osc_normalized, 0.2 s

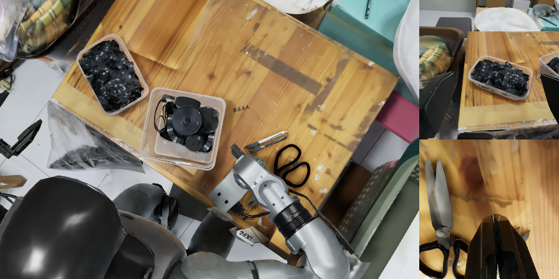R 174 -154 37, -5 3 -100, 49 87 0, 0. L 154 284 196, 90 -35 -25, -36 -93 4, 82. Camera 186 -147 905, 4 11 -99, 31 -95 -9

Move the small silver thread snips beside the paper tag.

[0.054, -0.014, 0.002, 0.014, 0.039, -0.047, 0.67, 0.000, 0.000, 0.000, 0.000, 0.000, 0.000, -1.00]
